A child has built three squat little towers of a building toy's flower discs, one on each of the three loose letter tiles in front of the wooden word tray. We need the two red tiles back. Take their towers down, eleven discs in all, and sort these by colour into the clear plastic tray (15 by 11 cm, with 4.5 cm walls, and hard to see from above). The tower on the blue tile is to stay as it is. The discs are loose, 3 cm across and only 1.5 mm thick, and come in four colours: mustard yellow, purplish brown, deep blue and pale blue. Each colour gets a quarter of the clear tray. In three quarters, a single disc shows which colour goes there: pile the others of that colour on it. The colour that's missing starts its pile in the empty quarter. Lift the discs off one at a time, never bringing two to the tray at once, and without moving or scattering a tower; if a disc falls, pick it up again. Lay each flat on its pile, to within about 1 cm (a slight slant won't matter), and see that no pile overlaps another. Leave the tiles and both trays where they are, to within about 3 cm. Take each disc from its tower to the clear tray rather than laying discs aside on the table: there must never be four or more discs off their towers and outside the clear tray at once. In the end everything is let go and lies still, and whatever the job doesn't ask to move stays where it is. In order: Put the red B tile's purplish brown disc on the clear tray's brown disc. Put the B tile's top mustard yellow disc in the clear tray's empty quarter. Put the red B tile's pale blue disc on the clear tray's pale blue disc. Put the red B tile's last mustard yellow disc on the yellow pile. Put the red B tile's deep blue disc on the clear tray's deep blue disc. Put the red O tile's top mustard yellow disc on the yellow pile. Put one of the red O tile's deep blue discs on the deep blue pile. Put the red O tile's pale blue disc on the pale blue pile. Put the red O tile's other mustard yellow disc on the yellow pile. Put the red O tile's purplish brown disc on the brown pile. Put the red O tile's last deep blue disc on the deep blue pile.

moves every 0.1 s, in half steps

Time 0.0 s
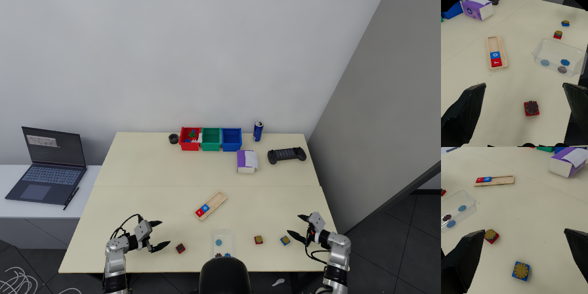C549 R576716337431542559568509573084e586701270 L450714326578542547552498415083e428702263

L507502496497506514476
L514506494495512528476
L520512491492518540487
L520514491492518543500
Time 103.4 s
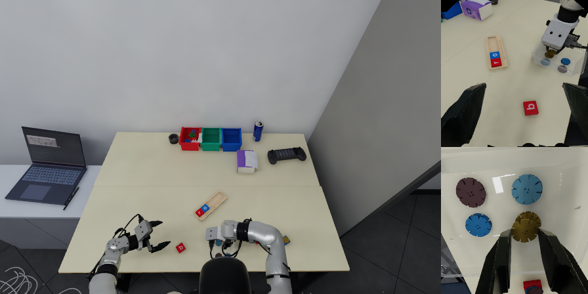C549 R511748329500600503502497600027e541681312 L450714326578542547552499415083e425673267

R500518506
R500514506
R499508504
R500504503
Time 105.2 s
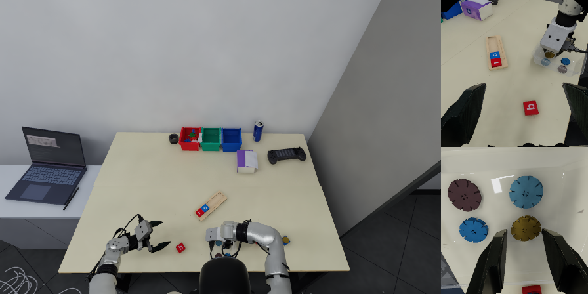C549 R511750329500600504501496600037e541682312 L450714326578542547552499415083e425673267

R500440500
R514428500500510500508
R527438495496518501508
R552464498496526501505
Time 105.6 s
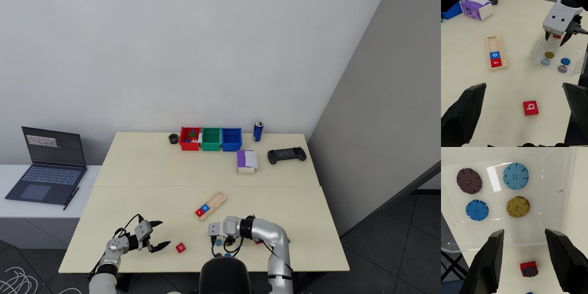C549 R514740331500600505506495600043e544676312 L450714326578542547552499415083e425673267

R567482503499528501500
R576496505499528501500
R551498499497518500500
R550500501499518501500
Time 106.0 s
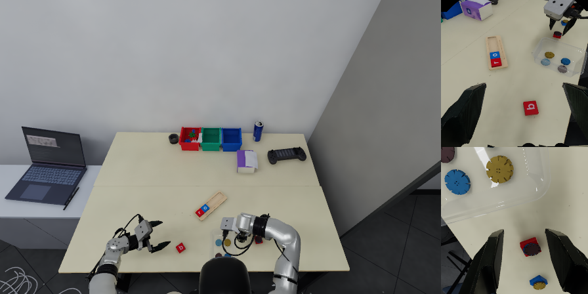C549 R527738332501600505523494597044e555674310 L450714326578542547552499415083e425673267

R559500502499522501500
R579500507499528501500
R552500503499518501500
R545510502499508501500
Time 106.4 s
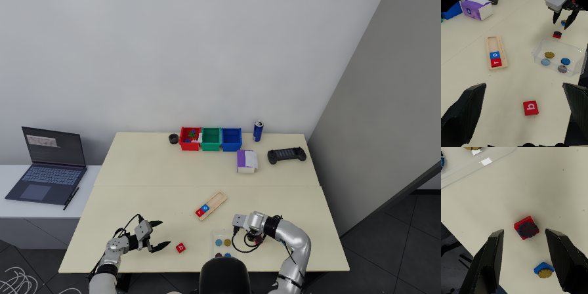C549 R538738333502600505536495593044e562674307 L450714326578542547552499415083e425673267

R544516504
R541512504
R525520502
R513528501
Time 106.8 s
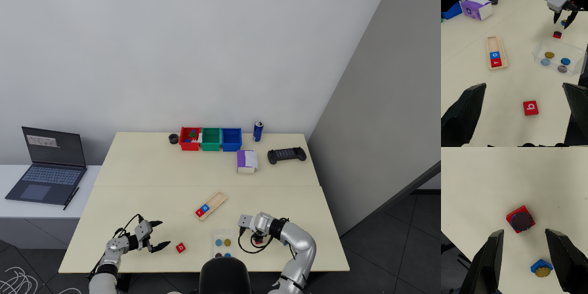C549 R544742333501600504537496593044e565675305 L450714326578542547552499415083e425673267

R508530500
R507524504
R504518504
R504516504
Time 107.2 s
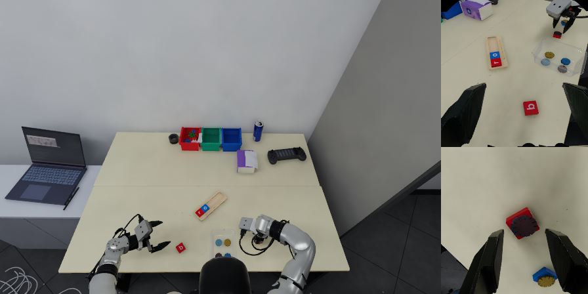C549 R545746333501600504536496593044e565677306 L450714326578542547552499415083e425673267

R506516503
R506516503
R506516503
R503510503
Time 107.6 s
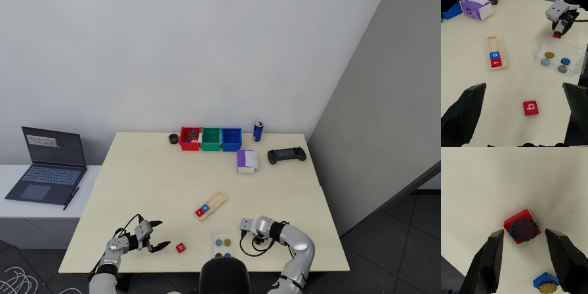C549 R546749333501600504536496593044e566679306 L450714326578542547552499415083e425673267

R503504503
hold
hold
hold
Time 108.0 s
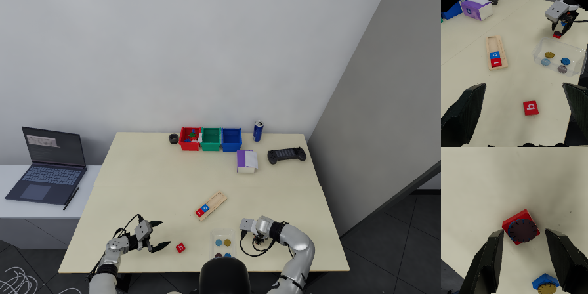C549 R546749334501600504536496593044e565680306 L450714326578542547552499415083e425673267

R500500500499500499478
R500500500500500500478
R500498500500500500487
R500498500500500500494
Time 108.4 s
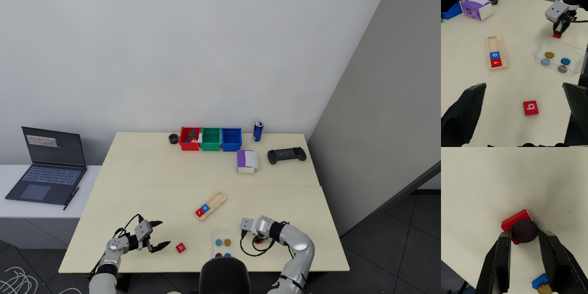C549 R546749334501600504536496593028e565680306 L450714326578542547552499415083e425673267

R500498500500500500494
R500498500500500500494
R500494500500500500504
R500488500
R500446500
R499406499
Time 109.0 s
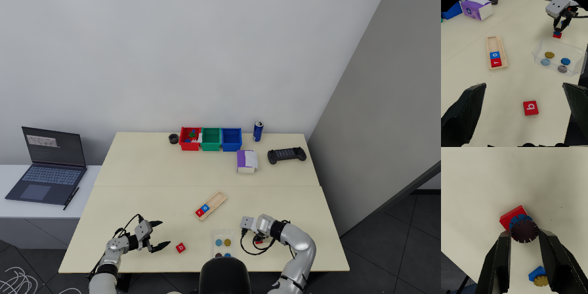C549 R547746334502600505536494593028e566677305 L450714326578542547552499415083e425673267

R499426496
R497470489
R497500489
R499500496
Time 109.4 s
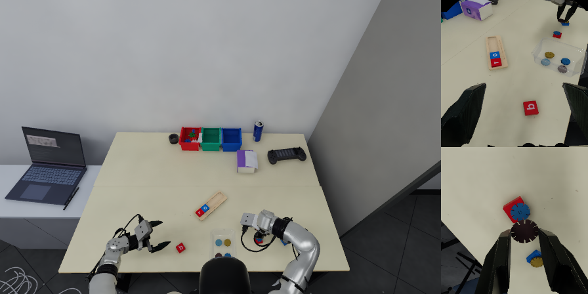C549 R546737334502600505536495593028e566672304 L450714326578542547552499415083e425673267

hold
hold
R472502486500494500500
R445502477500486500500
R423502467500480500500
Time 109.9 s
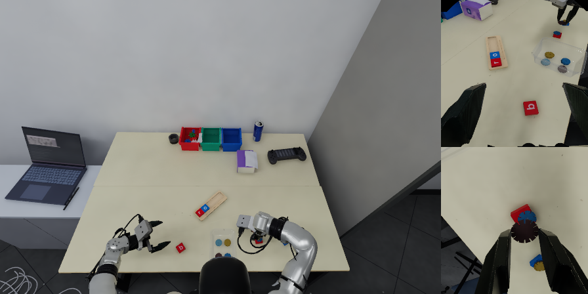C549 R543737333502600505533495594028e565672305 L450714326578542547552499415083e425673267

R447502477499488501500
R449502475499488501500
R442502474500488500500
R423504467499482501500
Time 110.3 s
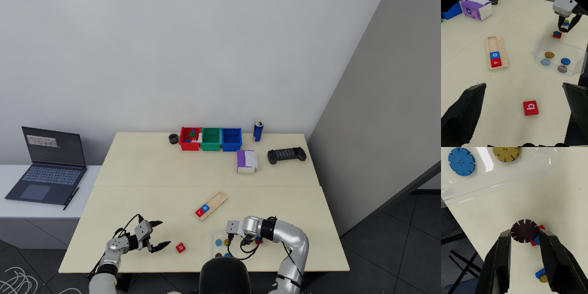C549 R530737328501600505523495597028e559674308 L450714326578542547552499415083e425673267

R449502475499488501500
R450502477499490501500
R442502474500488500500e452494512
R423504464499482501500e435492512
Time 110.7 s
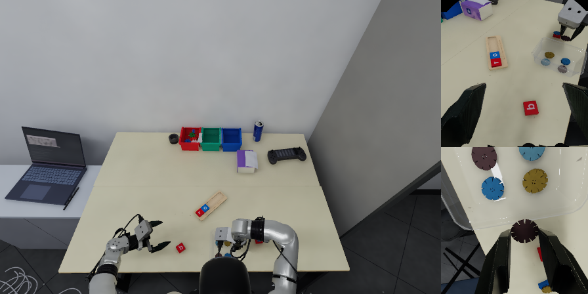C549 R519737323501600505513495599028e551675311 L450714326578542547552499415083e425673267

R452502478499490501500
R453506477497492500500
R443504478500488500500
R427502469500484500500
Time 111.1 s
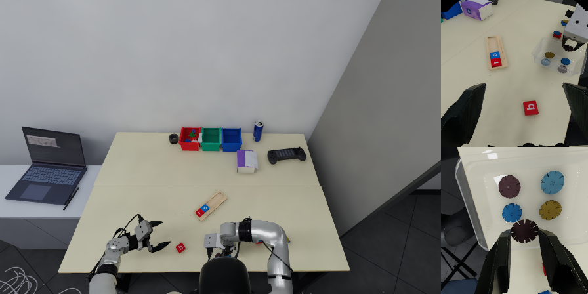C549 R509738318500600505504495600028e542675312 L450714326578542547552499415083e425673267

R452500481500490500500
R467506488
R476514493
R480530492
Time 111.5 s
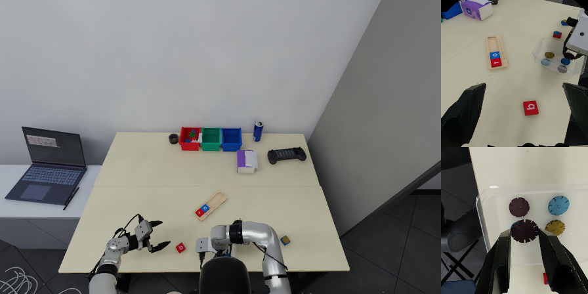C549 R503739316501600505501495600028e536676311 L450714326578542547552499415083e425673267

R490538496
R496538499
R496530504
R497526503
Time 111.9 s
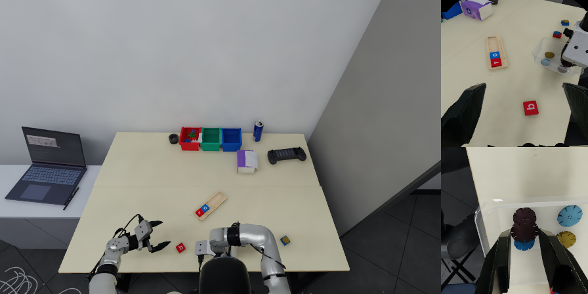C549 R502745315500600504502496600028e534680311 L450714326578542547552499415083e425673267

R497522503
R499522501
R497520500
R499520501
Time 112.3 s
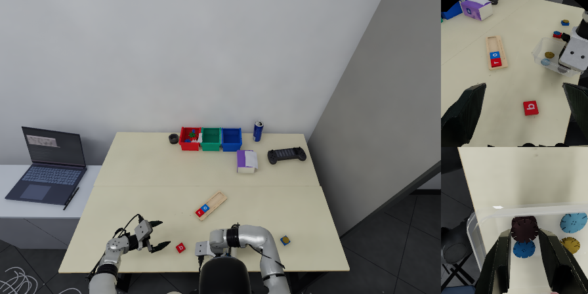C549 R502748315500600504502496600028e534682311 L450714326578542547552499415083e425673267

R497516500
R500510500
R499506499
R500504500
R500504500
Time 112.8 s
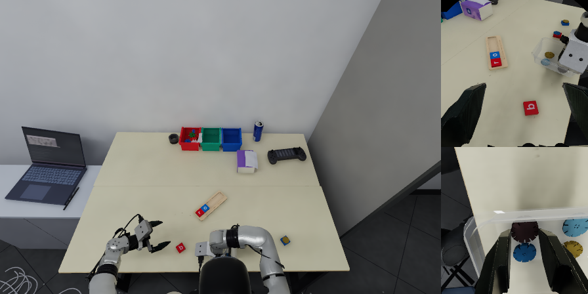C549 R502750315500600504502496600028e533683311 L450714326578542547552499415083e425673267

R500504500
hold
hold
hold
hold
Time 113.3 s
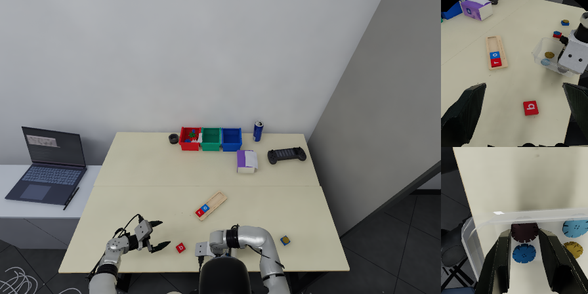C549 R502750316500600505501495600028e533683311 L450714326578542547552499415083e425673267

R499500499500500500514
R499500499500500500508
hold
hold
